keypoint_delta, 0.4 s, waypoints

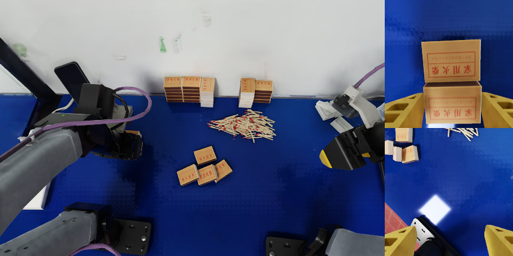R 252 472 176, -50 86 5, 80 44 40, 61. L -220 580 248, 2 96 27, 99 1 -11, 49. Camera 619, -6 89 46, 100 7 0

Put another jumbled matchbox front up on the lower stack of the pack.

R499499500504503502497499498 L500500501494500500508501499
